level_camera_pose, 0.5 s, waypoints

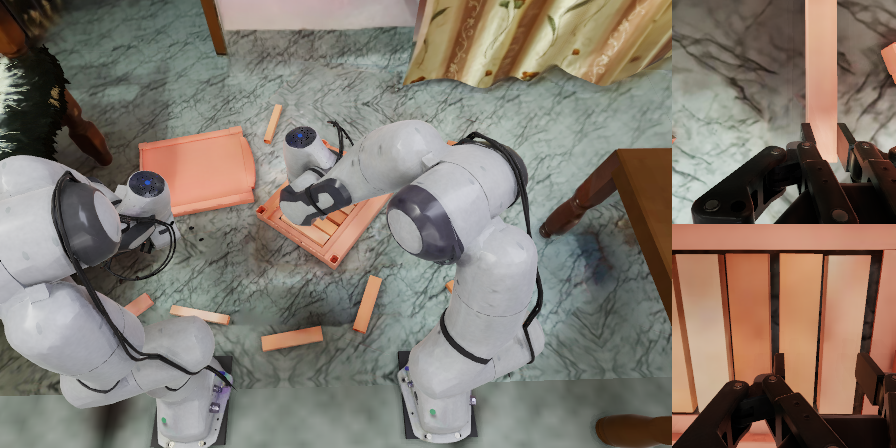R -60 1046 573, 2 100 1, -58 2 -81, 57. L -488 1053 485, -32 95 5, 16 0 99, 22. Camera 1114, 1 89 46, 100 -2 0
R485762393502600501442502419057 L378763371468595505516500599022

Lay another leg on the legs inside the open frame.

R516755407500600500450499414080 L409752385469594485458500591000
